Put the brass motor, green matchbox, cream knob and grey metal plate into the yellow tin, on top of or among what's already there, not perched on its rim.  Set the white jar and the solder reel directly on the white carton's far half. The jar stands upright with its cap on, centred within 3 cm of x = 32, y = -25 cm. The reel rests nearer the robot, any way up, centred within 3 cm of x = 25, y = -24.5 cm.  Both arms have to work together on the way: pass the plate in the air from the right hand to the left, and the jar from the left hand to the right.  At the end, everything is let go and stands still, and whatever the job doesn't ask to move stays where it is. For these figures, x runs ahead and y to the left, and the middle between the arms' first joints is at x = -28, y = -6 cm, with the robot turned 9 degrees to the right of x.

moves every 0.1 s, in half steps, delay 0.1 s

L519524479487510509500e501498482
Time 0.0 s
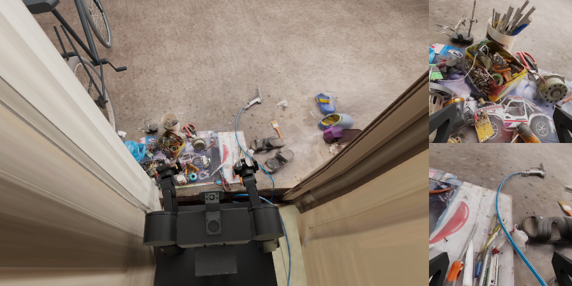C560 R548819399493539592594473520099e578810283 L434811395493534594595474516099e442813272

R504498502 L563578432462534527500e504494446
R504498500 L585624378441548540500e506488412
R504498500 L568610380448538532500e506486418
R504498500 L530542442479516513500e503492460
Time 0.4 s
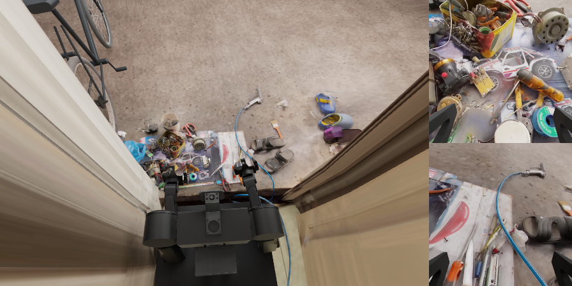C560 R548819399493539592594473520099e578810283 L446832375505565576600498496099e443812264

R504498502 L508492497
R504498500 L503482508
L504488506
R504498500 L504488506
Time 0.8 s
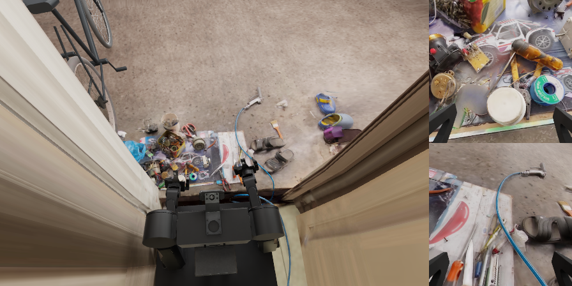C560 R548819399493539592594473520099e578810283 L446833374505566575600499495099e443811260

L504488506
L504488506
L504490506
L504494504
L504498502
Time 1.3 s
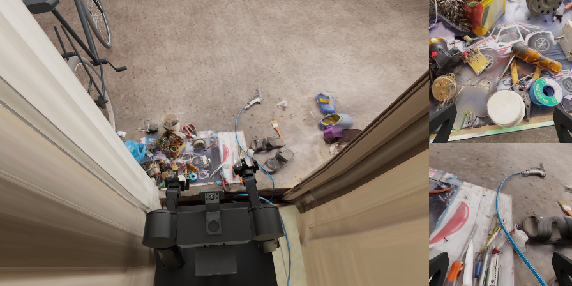C560 R548819399493539592594473520099e578810283 L447831375505565576600500494099e443811261

hold
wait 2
L499518510e497502508
L500552524e496504522
L498570526e494504526
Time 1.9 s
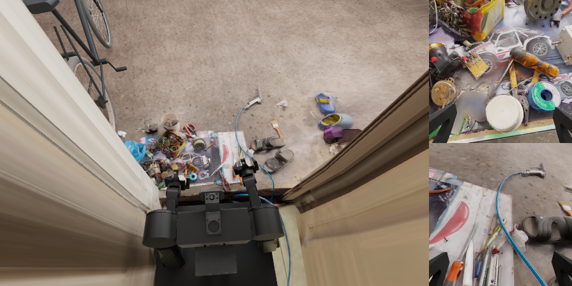C560 R548819399493539592594473520099e578810283 L447831378506561579600499493099e443812262

L498562506490500501500e495502514
L494532496492500501500
L494514496
L494512498
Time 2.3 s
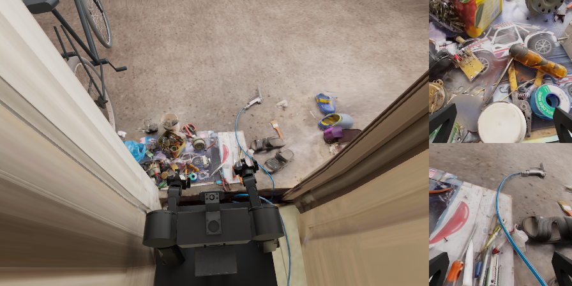C560 R548819399493539592594473520099e578810283 L447838379506563577600499493099e443812264

L494512498
L494512496
L494512496
L494510496
L494512496
L494510498
L494512496
L494510498
L494510496
L494510498
L494510498
L494510498
L494510496
L494510498
L494510498
L494510498
L496508498
L496508498
L496508498
L496508498
L496508498
L496508498
L496506498
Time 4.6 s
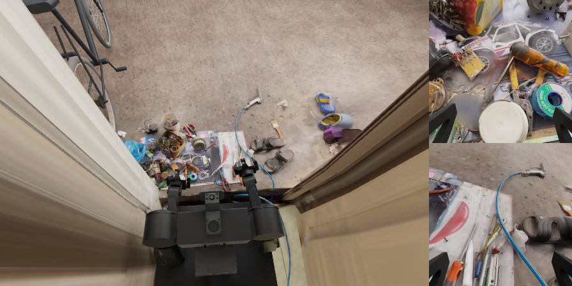C560 R548819399493539592594473520099e578810283 L447839379506564577600499493099e442812264

L498502498500500502460
L498502500500500502460
L500502498500500500460
L500502498500500500471
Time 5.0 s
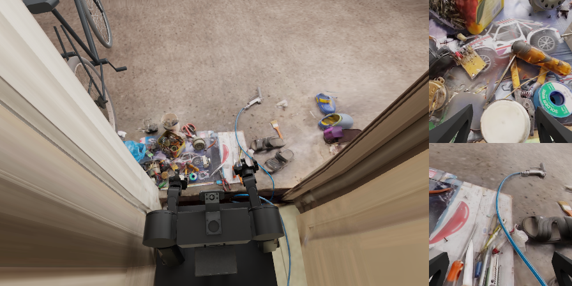C560 R548819399493539592594473520099e578810283 L447839379505564577600500493048e442812264

L500502498500500500487
L500502498500500500491
L500502498498500500491
L500502498498500500491
hold
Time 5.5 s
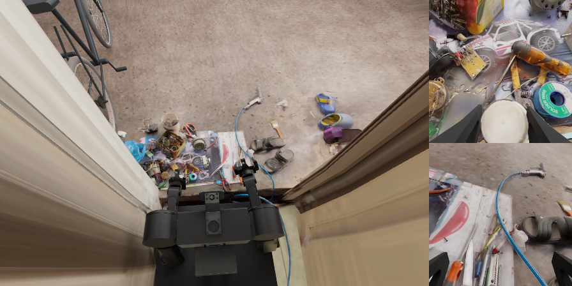C560 R548819399493539592594473520099e578810283 L447839379505564577600500493045e442812264

hold
hold
hold
R494500504498488500476 L500486506502500500490
R487502507498476500476 L501472512
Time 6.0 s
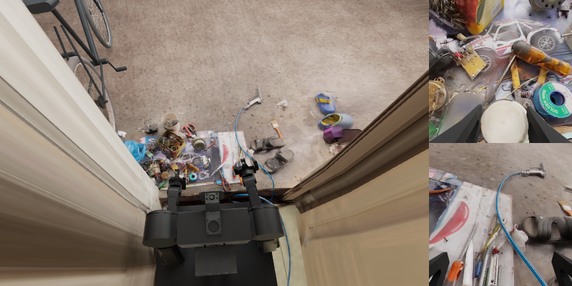C560 R546819399489540591594474523088e580809283 L447839379505565576600500493045e442812265

R495498514500472498488 L500454532506502500490
R497500520498472498500 L498438554508502501490
R494496524500478498500 L498436556510500501490
R496492524502478498500 L498440562512500501490e478502559
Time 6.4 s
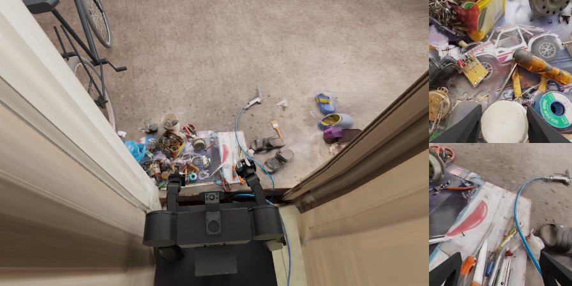C560 R544820400472541587588474540074e588806286 L446832387505564576600501493045e441813272

R493496520500476500500 L500454562e476500562
R498498522498476496500 L497456572
R496496524498474498500 L505458575504504500490
R492496524500470498500 L517466569502506500490
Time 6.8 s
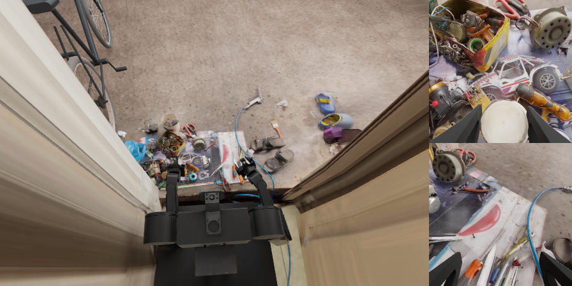C560 R540820401455542579578476557074e594803292 L445824399504562578600502493045e438813284

R500498522500478498500 L519478549502506500490
R500500522498476498500 L540484537504516500490
R490500521498468500500 L564492527502526502490
R502498526500482498500 L549494519502520502490e484494527
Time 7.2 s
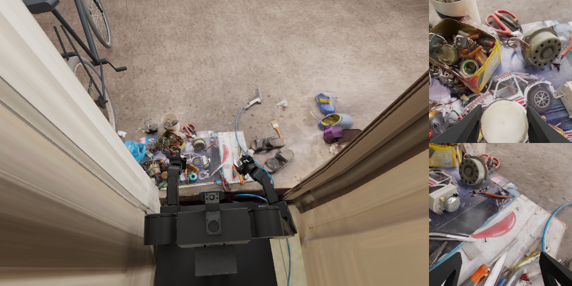C560 R536821401439543566564478574074e600798300 L453821407512562577598503482045e436812294

R508496529500484496500 L547488517504520502490e482492527
R493500516498472500500 L557492512502528504490
R502496524498480498500 L555494512502524502490
R508494531498482498500 L557488516504524502490
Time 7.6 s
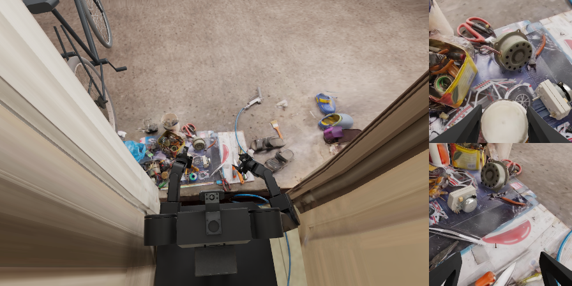C560 R535821404430544556552478582074e603794309 L463820409523562575594506467045e434810299

R497498520498470500500 L565492513504528502490
R502500524498480498500 L553492512502522502490
R510498531500482494500 L555492510502524502490
R501502520498472496500 L568492509502530502490
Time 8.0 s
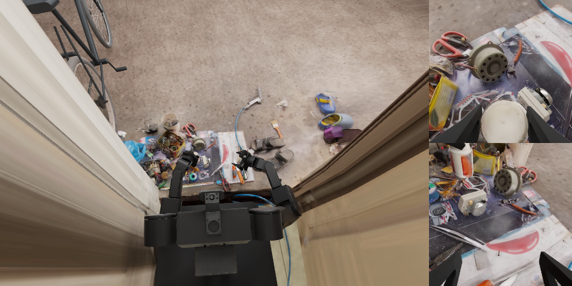C560 R532821404419543540536481591074e604789319 L473819411534562571587508451045e433809305

R504500524498482496500 L553492510502524502490
R508496531500482496500 L554492506502524500490
R501502518498472498500 L566496499502530500490
R506500526498482496500 L554498498502522502490
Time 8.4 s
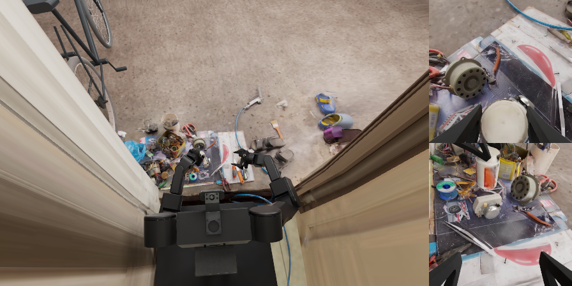C560 R529823404412543522516483597074e604784329 L485819411546562563575510435045e433807311

R504494532500482496500 L554496498502522502490
R493502518498472498500 L571494493502530500490
R496500524498482498500 L560492498502524498490
R490494527498480498500 L560490498502524500490
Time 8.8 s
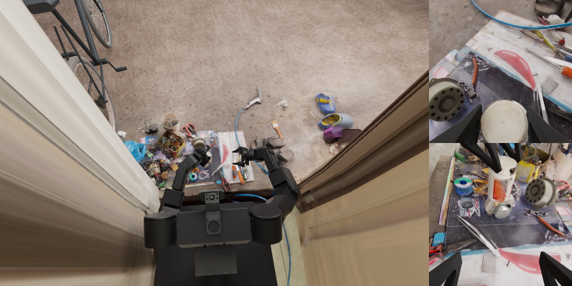C560 R530822407410544509502483599074e601776341 L495819410554563556564513424045e432804317

R481500515498474498500 L569494493500528500490
R478496523498480498500 L569492495500524498490
R483492521500480498500 L560488496502520496490
R491500517500482498500 L561488492502520496490
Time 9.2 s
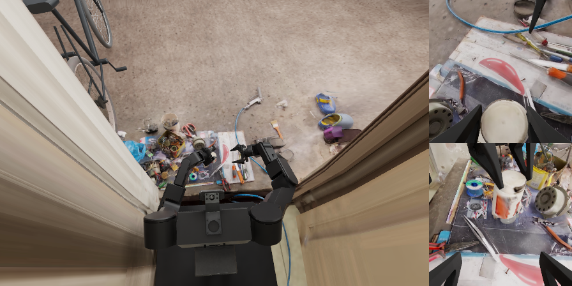C560 R527823408410543492485485598074e597769352 L503820409560564547551514415045e433802323

R491498517500486498500 L557488494500516496490
R491496515500488496500 L550486497500514496490
R491494515500490496500 L546486495500512494490
R491492517502492498500 L540486497500510494490
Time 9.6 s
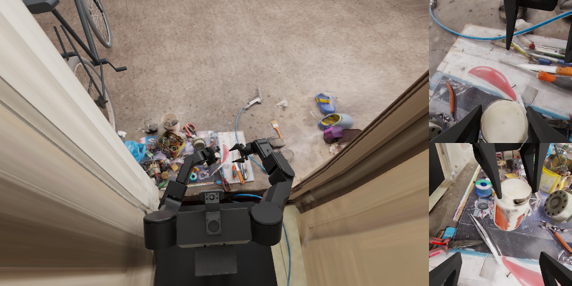C560 R527824408411543483476487596074e591764358 L508820408564565542543515411045e434800326

R489492517502490498500 L540486495500510494490
R489494515502486498500 L540484495500510496490
R487492519502484498500 L542482495500512496490
R489492519502488498500 L540482495502510494490e509488521
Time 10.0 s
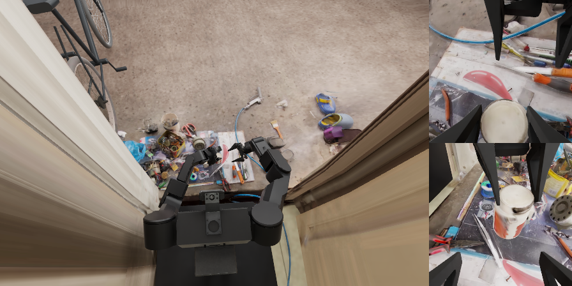C560 R525824408413542475467487593074e587761362 L511820408565566538538514409045e435799328

R495492518502494496500 L532484498502506494490e505492514
R499492514 L520490495
R499490514 L512492499
R497488514 L512490501
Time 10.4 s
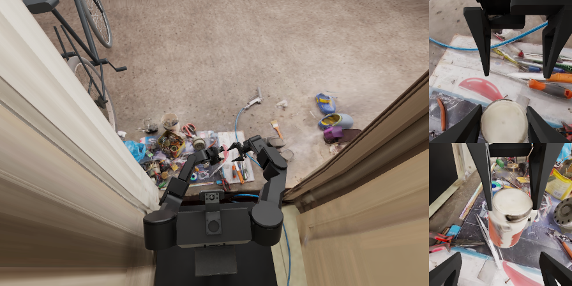C560 R525824409414542473465488593074e583759365 L514819407567565536536514408045e435798330

R495486514 L512490501
R495486514 L512492501
R495486514 L512490501
R495486514 L512490499
R495488514 L512490499
R495490512 L512490501
R496496504 L512490499
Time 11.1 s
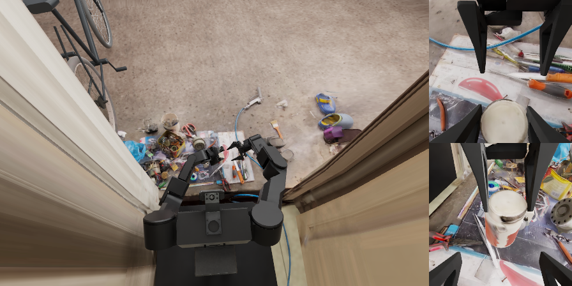C560 R524823411414543473464487593074e582758366 L514819407567565536536514408045e435798330

L512490499
L512490499
L512490501
L512490501
L508492501
L510490501
L510490501
L510492501
L510490501
L510492501
L510490501
L510490501
L510490501
L510492501
R494504500 L510490501
R488506497 L508492501
R476514492 L508492501
R467518488 L508492501
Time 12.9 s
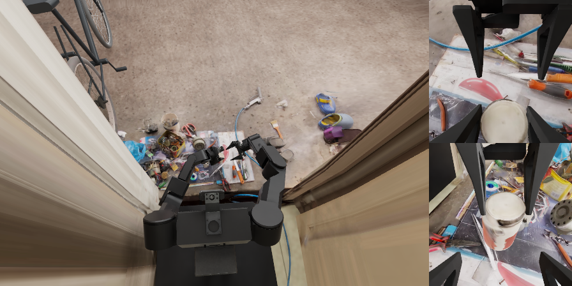C560 R523824411415545473463486592074e581759366 L514819407567564536536514408045e435798330

R457522481 L508492499
R456526475495500508500 L508492499
R468526474493500508500 L508494499
R473522478494502506500 L508494499
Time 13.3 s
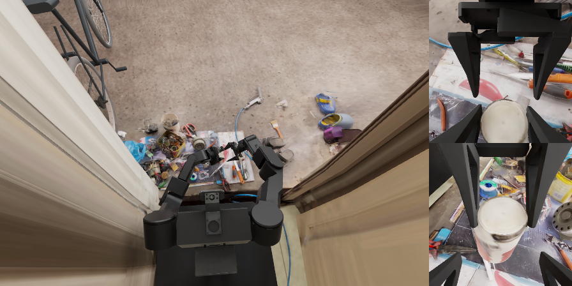C560 R516827409415545472462486592074e578761366 L514819407567564536536514408045e435798330

R479518485 L508494499
R481518485 L508494499
R481518483 L508494501
R487516485 L508494499
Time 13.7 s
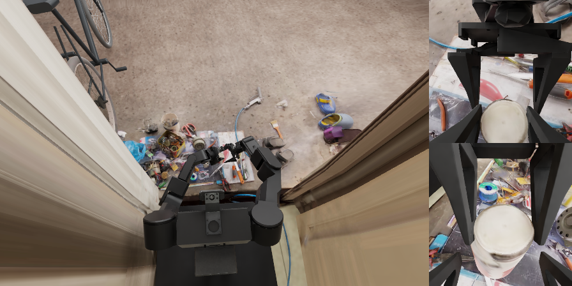C560 R512828408415545472463486592074e576762366 L514819407567564536536514408045e435798330

R491516485 L508494499
R489518485 L508496499
R485518483 L508496499
R487516483496502504500 L508496499
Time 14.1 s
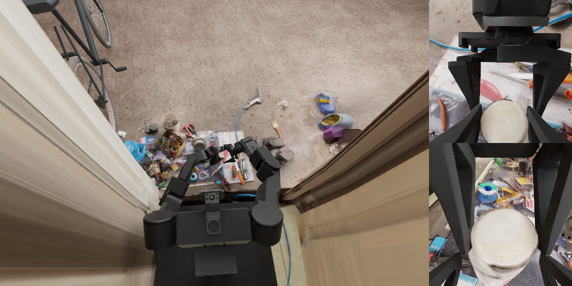C560 R511829408415545472463486592074e575763366 L514819408567564537536514408045e435798330

R491514487 L508494499
R495510488496502504464 L508494499
R495510488496502504464 L508496499
R497510488496502504477 L508496499
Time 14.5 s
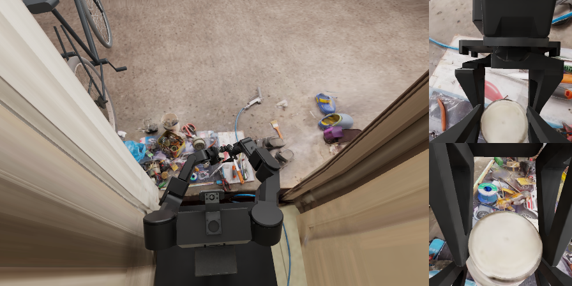C560 R510830407415545472463486592050e575764366 L514819408567564537537514408045e435798330

R497510490496502504489 L508496499
R497510490496500504490 L508496499
R497510490496502504490 L510494499
R497510492 L508496497
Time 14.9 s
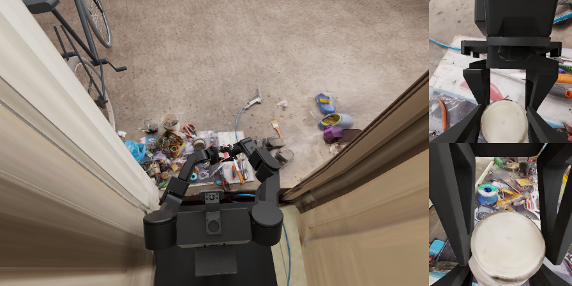C560 R510830407415544472463486592049e574764366 L514819408567564537536514408045e435798330

R497508490 L510496497
R497510490 L508496497
R497510490 L508496497
R497510490 L508498497
R497510490 L508498497
R497510488 L508498497
R497510490 L508498497
R497510490 L508498497
R497510490 L508498497
R497510490 L508498499
R497510490 L508498497
R497508490 L508496497
R497506492 L508494499
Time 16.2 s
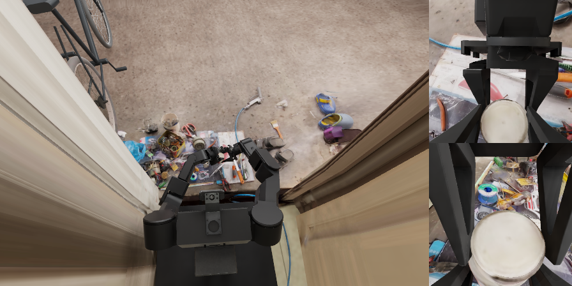C560 R510830407414543473464487592049e574765365 L514820407567565536536514408045e435798330

R498504494 L508492501
R498502496 L508492501
R498502494 L508492501
R498504494 L508492501500500498521
R498502494 L508492501500500498521
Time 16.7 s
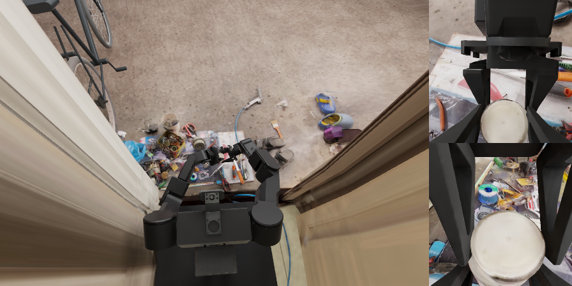C560 R510831406414543473464487592049e574765365 L514820407567565536536514408050e435798330

R498502496 L508492501500500498515
R498494502 L502496502
R498492504 L500496502
R500492506
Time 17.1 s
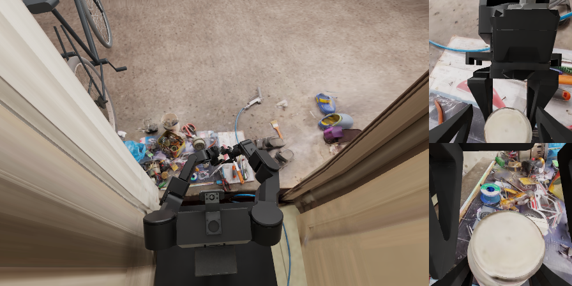C560 R510832405414543472464488592049e574766365 L515819407568564535536513408064e436798330

R500490506 L500496502
R502492506 L494482502
R502492506 L488468501
R503494510502504500490 L474454506502492498500
R503498516500510500490 L459450511502484498500
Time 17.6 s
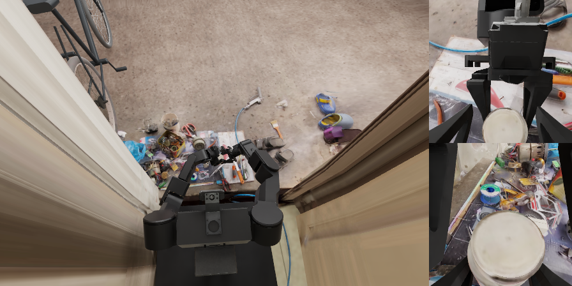C560 R509832405414543473464488593049e575767364 L514815407568565535537512408064e436798330

R504500526498524502490 L449470514494476498500
R510508533498534502490 L445498510486470497500
R514510533496536504490 L441520510480468501500
R518510535496538504490 L443520508480468499500
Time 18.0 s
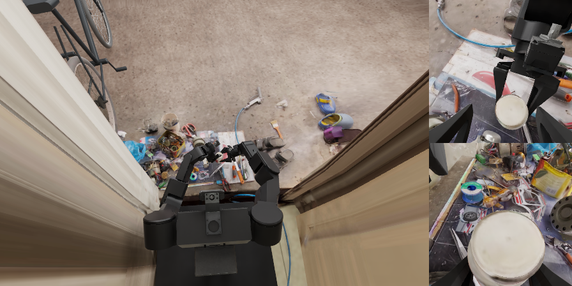C560 R508835410410543489483489598049e576771361 L505812410560568542554504416064e436800327

R521506542496540502490 L449512512482468499500
R523508540496540502490 L453510511482468499500
R523508540498540504490 L459510509482468501500
R517502539500538504490 L457512509484468503500e501504492
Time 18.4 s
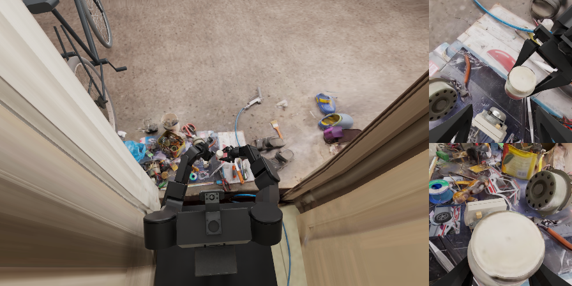C560 R510839418411543514512494599049e578779354 L494813414549574546573494432064e437802325

R513498539500538504490 L455514509486468503500e496502494
R509494541502538504490 L449516507485468507500
R501494538502536504490 L445518506485468509500
R492494534502534506490 L452514505487468507500
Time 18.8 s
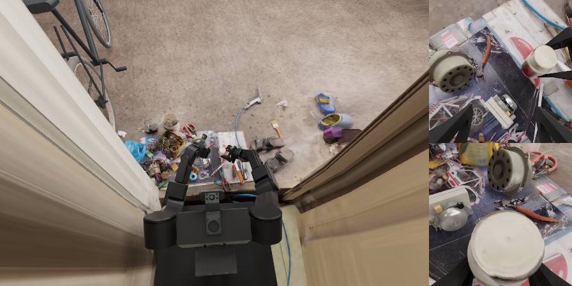C560 R514843425419545538540496591049e579787346 L485816416535580548587491452064e438802324

R494492536502534506490 L456514505487466507461
R497494538500534504490 L458512501490466505461e496498502
R501494540500536504490 L456512497491466507475e490500499
R499492540502536504490 L448512492491470513500
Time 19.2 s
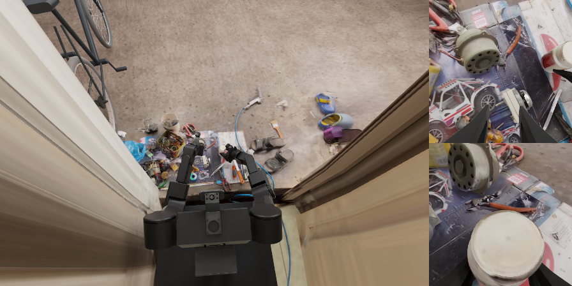C560 R515847432432546557564498577049e574794340 L477818418519585548597491477022e440802324

R497492538502534504490 L440510492493468512500
R498494536502534504490 L442510492495466512500
R498494536502528504490 L445512486495464510500
R498498530500522504490 L453514483495466508500e497504492
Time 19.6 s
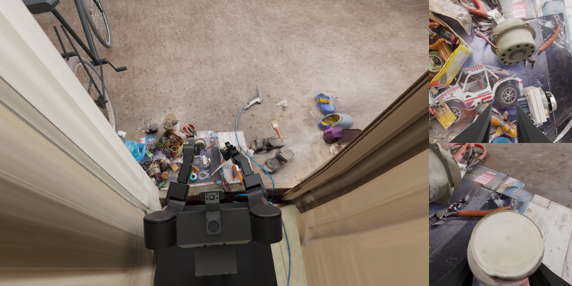C560 R515848438446545571579499561049e567797337 L466818417501588548600499498024e440802324

R502508526500514502490 L459514483498466506500e497504492
R504510524500506500490 L451512485499468512500
R506506528 L447518482497466510500
R506512524 L449522478497466508500
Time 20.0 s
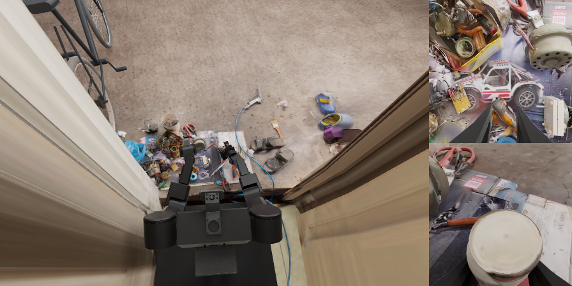C560 R513850441451543576584502554048e563797340 L455818415482586547596505527024e441803324

R509514517 L455524479498466506500
R511516511 L455526479498464504500
R512514505498500494540 L455524479500466504500
R512512503498500494540 L455524479500466504500
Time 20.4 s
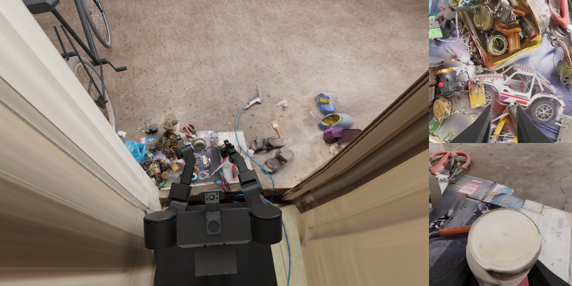C560 R513852444451543576585502553058e561795342 L446819413468584543586507551024e443804323

R517498491498498496532 L465522480502476502500
R521478483502498496512 L477522480502486500500
R530468476506498498500 L487518483500492500500
R541466483506502498500 L493514487
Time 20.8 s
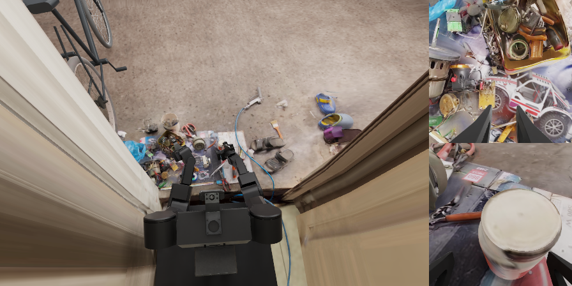C560 R512854437450547573583503555089e562798338 L441821410462583541579506561024e445804321

R550460497508504497500 L496508494
R538458505510502499500 L496508494
R532466504508500499500 L496508494e490500499
R532476500 L496506494e490500499
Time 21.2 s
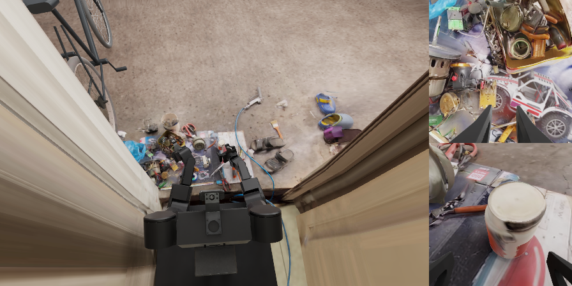C560 R515850435451545574584502554089e565801331 L441821410462583541578505562024e445804321

R536478499 L494504496
R534478498 L490504495
R534478500 L490506495
R532478504 L490504495
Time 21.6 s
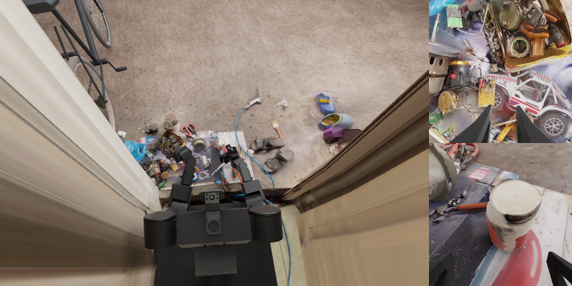C560 R517849432451545574584502554089e567803329 L442822410462583541579505562024e445804321

R530482508 L490504495
R528484508 L488504497
R525486510 L488504497
R525486510 L490504495
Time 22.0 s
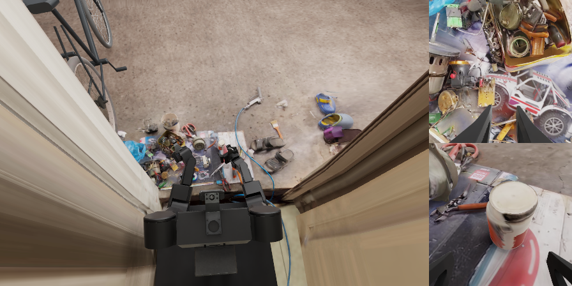C560 R517848432451545574584502554089e568803328 L442822410462583541579505562024e445804321

R525486510 L490504497
R525486510 L488504497
R525486510 L488504495
R525486510 L488504495
R525486510 L488504497
R522490508 L488504495
R510494505 L490504495
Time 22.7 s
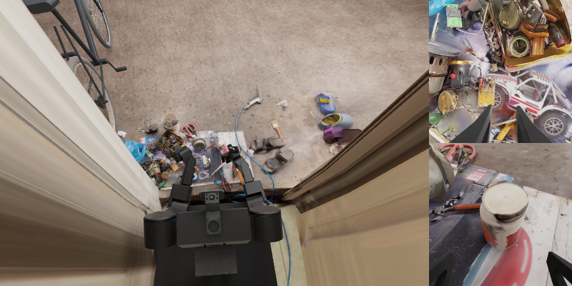C560 R520847433452545575584500554089e569803328 L442822410462583541579505562024e445804321

R500496502 L488504497
R500496502 L488504497
R500496502 L488504495
R500496502 L488502497
R500496502 L488504497
L488504497
L488504495
L488504495
L488504497
L488504495
L488504495
L488504497
L488504495
L488504495
L484520497500500500500
L478536498
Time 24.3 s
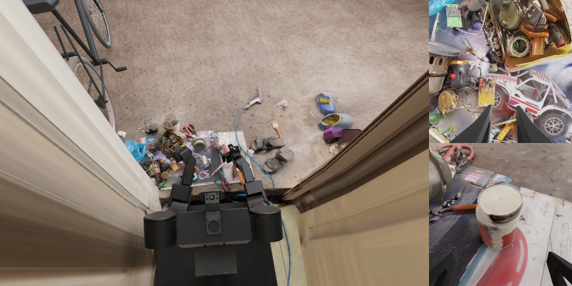C560 R520847433452545575584500554089e569803328 L443822411464583542579503561024e445805321

L468562496500502500500
L460584493498502498500
L451586487496500500500
L451574491
